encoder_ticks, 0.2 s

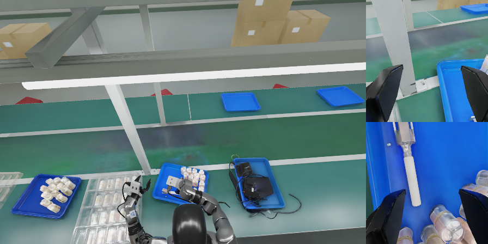R joints -73 -3 42 6 -15 88 52, 314 54 103, 31 31 -90, 91 -36 19, 53. L joints -17 34 32 -15 -21 38 -39, 345 244 179, 93 -35 -14, -36 -93 -3, 61. Camera -73 20 1116, 67 -2 -74, -6 -100 -3
1220,2018,2529,2122,1877,3051,2645,53,1858,2439,2415,1876,1814,2476,1606,61

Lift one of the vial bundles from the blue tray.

1318,1944,2404,2035,1780,3096,2752,54,1858,2439,2415,1876,1814,2476,1606,60
